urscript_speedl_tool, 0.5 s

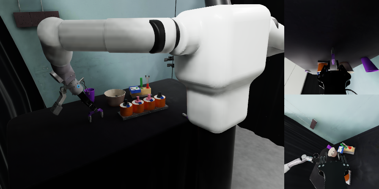R 152 273 1151, -92 16 35, 35 72 59, 49. L -257 458 904, 36 87 35, -68 -1 74, 28. Camera 525, 0 39 92, 100 1 0

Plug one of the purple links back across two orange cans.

speedl(in_tool([0.000, 0.000, 0.000, 0.00, 0.00, 0.00]), a=5) # right
rq_move(77) # right
speedl(in_tool([-0.001, 0.002, 0.029, 0.01, -0.01, 0.02]), a=5) # left
rq_move(153) # left
